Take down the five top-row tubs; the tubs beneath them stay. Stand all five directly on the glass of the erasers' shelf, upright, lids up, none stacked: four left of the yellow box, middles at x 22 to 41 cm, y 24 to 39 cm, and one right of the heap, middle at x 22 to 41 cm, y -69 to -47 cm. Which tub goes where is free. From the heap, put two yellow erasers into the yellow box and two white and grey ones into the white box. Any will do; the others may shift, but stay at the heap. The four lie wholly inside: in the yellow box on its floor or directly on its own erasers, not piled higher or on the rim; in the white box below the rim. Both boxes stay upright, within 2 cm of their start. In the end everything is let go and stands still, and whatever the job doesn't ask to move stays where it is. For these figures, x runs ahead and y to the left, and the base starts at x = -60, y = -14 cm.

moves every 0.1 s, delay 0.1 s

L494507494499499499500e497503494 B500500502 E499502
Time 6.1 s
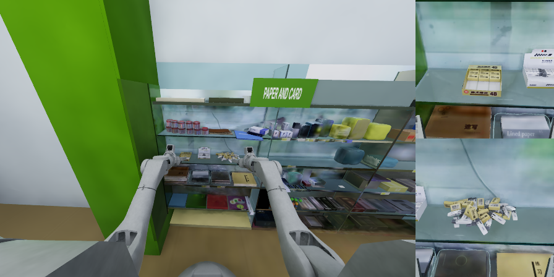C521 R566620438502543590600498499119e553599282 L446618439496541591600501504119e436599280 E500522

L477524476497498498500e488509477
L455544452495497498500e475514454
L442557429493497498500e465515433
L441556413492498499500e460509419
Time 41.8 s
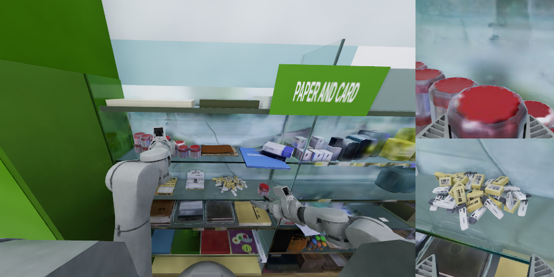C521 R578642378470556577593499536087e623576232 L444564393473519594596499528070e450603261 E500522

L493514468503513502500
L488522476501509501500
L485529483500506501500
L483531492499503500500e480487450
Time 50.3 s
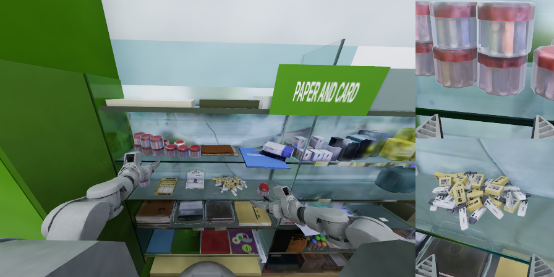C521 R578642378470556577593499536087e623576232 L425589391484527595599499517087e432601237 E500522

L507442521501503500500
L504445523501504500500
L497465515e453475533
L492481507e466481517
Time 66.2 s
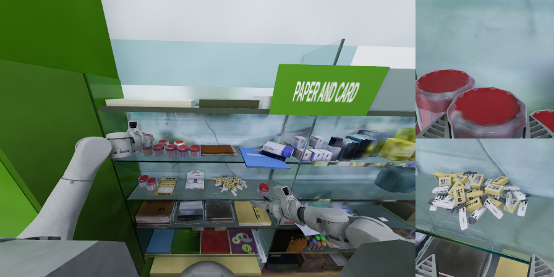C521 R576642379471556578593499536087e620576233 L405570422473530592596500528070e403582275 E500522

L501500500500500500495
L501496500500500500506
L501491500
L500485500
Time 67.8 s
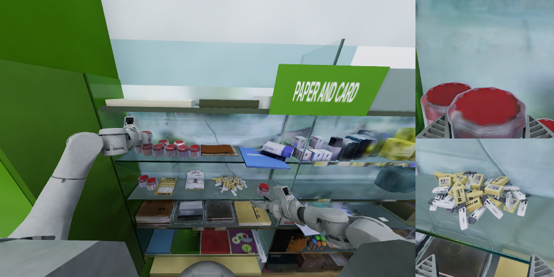C521 R576642379471556578593499536087e620576233 L406563417475528593597500526070e401581273 E500522

L509507464503504501500e489504450
L509508464503504501500e491501448
L509508463503505501500
L508509463503504501500
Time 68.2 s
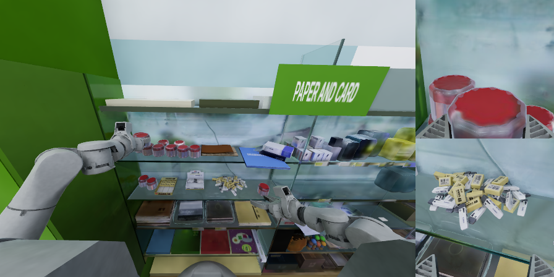C521 R576642379471556578593499536087e620576233 L410563404480522596598499520070e398583254 E500522

L508512464502504501500
L508514464502504500500
L503521468501503500500
L499529471501502500500
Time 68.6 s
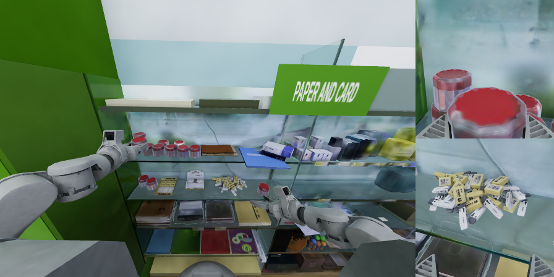C521 R576642379471556578593499536087e620576233 L412566389486516598599500514070e400582232 E500522

L493535481
L490539488498500499500
L487540495497499499500
L486538498497498499500
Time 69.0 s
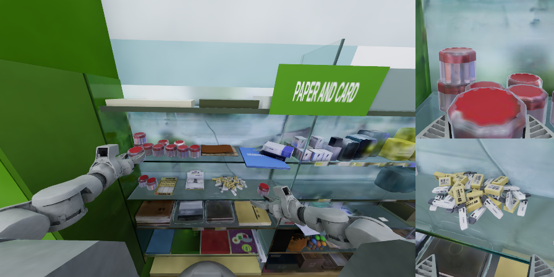C521 R576642379471556577593499536087e620576233 L410577384486516598599500514070e403581219 E500522

L486537499
L486536499498499500500
L486536499
L487535499498498500500
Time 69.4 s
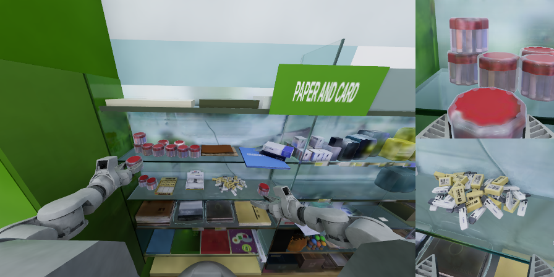C521 R576642379471556577593499536087e620576233 L404590384485518597599500515070e404580216 E500522

L486536499498498499500
L486535499498498499500
L486535499
L487535499498499500500
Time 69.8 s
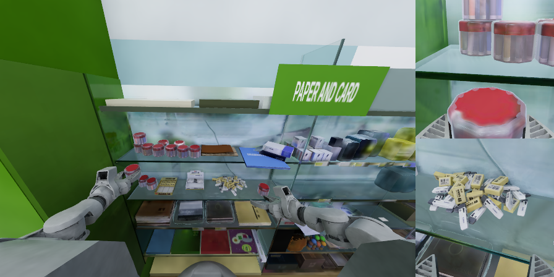C521 R576642379471556577593499536087e620576233 L399606385483521596598500518070e406582215 E500522

L486535500498498500500
L486534500e508509504
L487532503498498499500
L487533504498497499500
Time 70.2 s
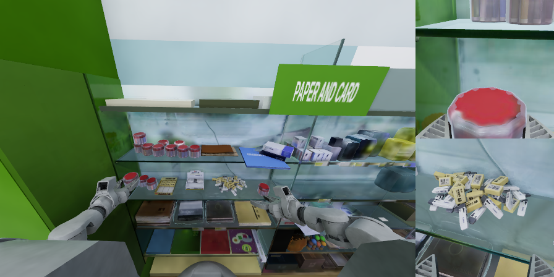C521 R576642379471556577593499536087e620576233 L393620385481524595598500520070e407584218 E500522

L487531509499497500500
L487530512499496500500
L488527518499494500500
L488525521499493499500
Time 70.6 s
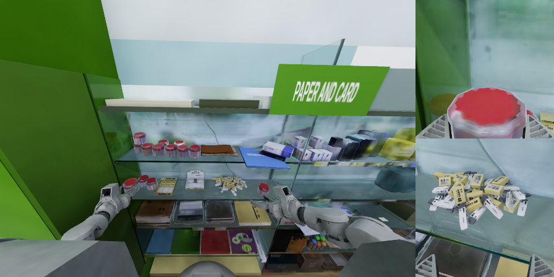C521 R576642379471556577593499536087e620576233 L389631388476526594597500524070e409588223 E500522

L489522524499493499500
L490521526499493500500
L490520527499493500500
L490519527499492499500
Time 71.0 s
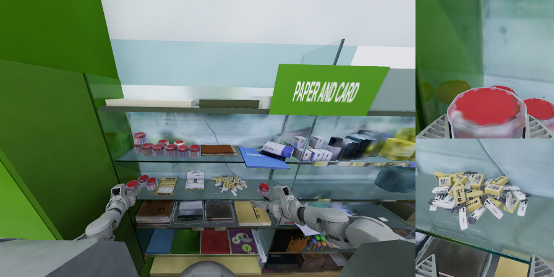C521 R576642379471556577593499536087e620576233 L385642397468528590594501533070e412594235 E500522

L491520528500493499500
L493519527500494499500
L495511517500496500500
L498509515500497500500
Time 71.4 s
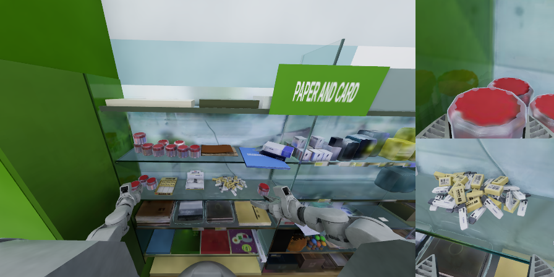C521 R576642379471556578593499536087e620576233 L381650407460530586591500542070e416597249 E500522

L498512515
L499512514
L500509512
L502509510
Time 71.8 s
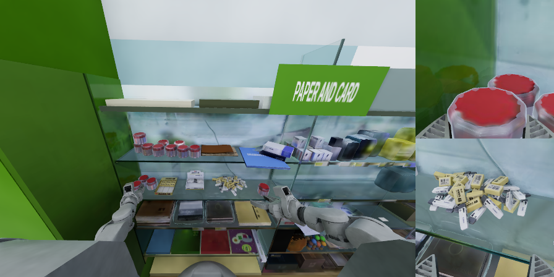C521 R576642379471556578593499536087e620576233 L379655411458530586590500544070e418598255 E500522

L502507508
L502505507
L502505506
L502504504
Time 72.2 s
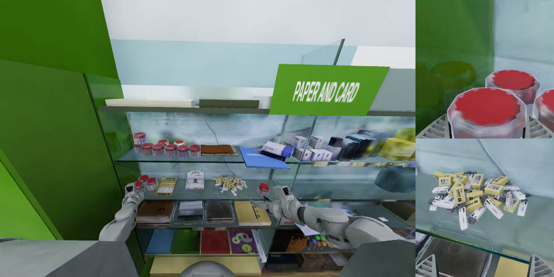C521 R576642379471556578593499536087e620576233 L379657414458530586590500544070e418598259 E500522

L502504503
L503505503
L503505503
L503503502500500500514
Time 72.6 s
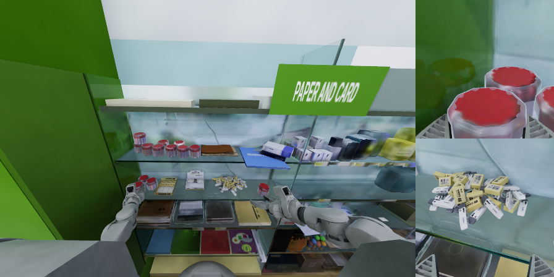C521 R576642379471556578593499536087e620576233 L379659415458530586590500544070e419598261 E500522

L503501501500500500509
L503501500500500500505
L502501500
L502501500
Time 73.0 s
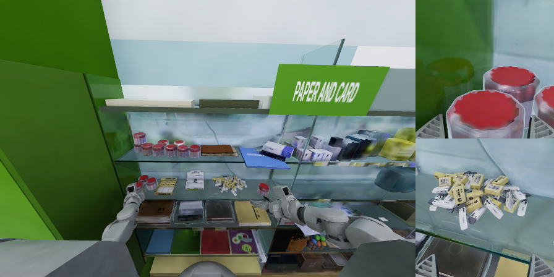C521 R576642379471556578593499536087e620576233 L379659415458530586590500544079e419598262 E500522

L502501500
L502501500
L501501499
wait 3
L504495492500501500500
L507489484500502500500
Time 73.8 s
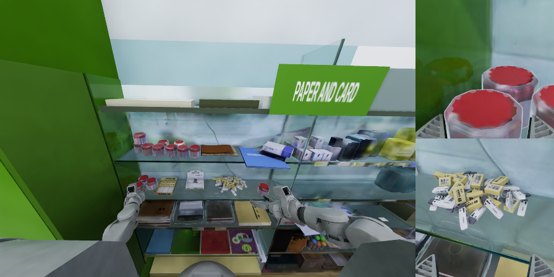C521 R576642379471556578593499536087e620576233 L380659415458530586590500544079e419598260 E500522

L508486476500503500500
L509484471499503500500
L514479470499505500509
L518474471500506500509
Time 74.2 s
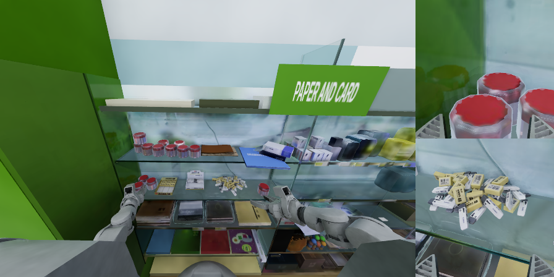C521 R576642379471556578593499536087e620576233 L385652407462529588592500540081e418598249 E500522

L523467472501508500506
L528462472501509500500
L524456475501509501500
L519452479501509501500
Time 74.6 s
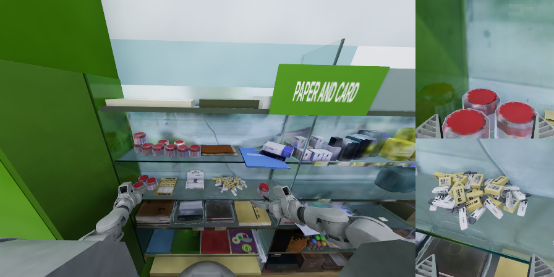C521 R576642379471556578593499536087e620576233 L394637397471527592595499530087e414594233 E500522

L508448486501507501500
L500447491500505500500
L495445496500504500500
L494444498500504501500
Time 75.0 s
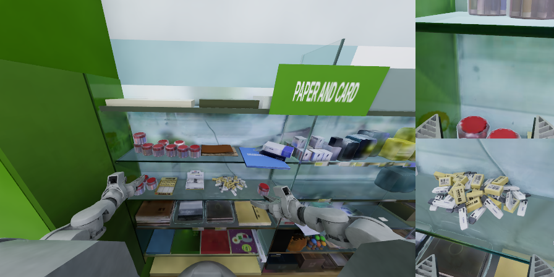C521 R576642379471556578593499536087e620576233 L395615392478526594597499523087e408588225 E500522

L493444500500504501500
L493443501501504500500
L496444512501504500500e488495521
L499446522500504501500e485497536
